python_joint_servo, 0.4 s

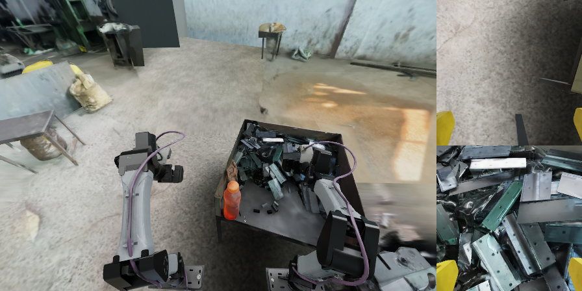R joints -16 87 60 -8 -19 -8, 439 -292 193, 84 12 -53, 9 -99 -7, 86. L joints 12 78 97 -84 5 10, 273 275 294, 44 1 -90, 2 -100 0, 94. Camera -104 42 845, 70 4 -71, 4 -100 -2
right.servo_j([-0.271, 1.513, 1.048, -0.138, -0.340, -0.143])
right.gripper.move(0.086)
left.servo_j([0.217, 1.354, 1.687, -1.461, 0.086, 0.176])
left.gripper.move(0.094)

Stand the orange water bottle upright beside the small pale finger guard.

right.servo_j([-0.204, 1.152, 0.678, -0.031, -0.639, -0.218])
right.gripper.move(0.091)
